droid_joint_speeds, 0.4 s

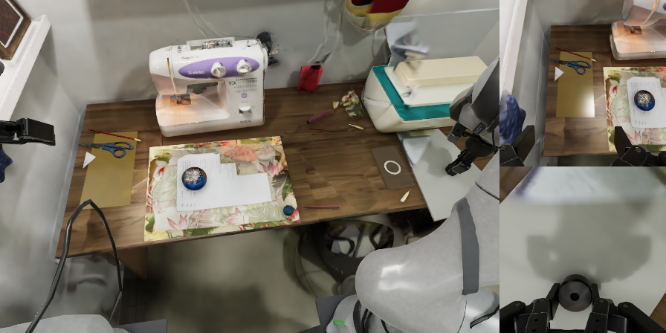R joints -32 35 -16 -110 15 143 -102, 412 -769 25, 0 -1 -100, 69 -73 0, 39. L joints 4 -63 6 -161 0 126 8, 352 354 392, 48 -2 -88, -2 -100 1, 88. Camera -18 6 817, 54 -9 -84, -13 -99 3

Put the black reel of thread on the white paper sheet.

[0.08, -0.21, -0.04, -0.14, -0.06, -0.06, 0.05, 1.00, 0.00, 0.00, 0.00, 0.00, 0.00, 0.00, 0.00, 0.00]
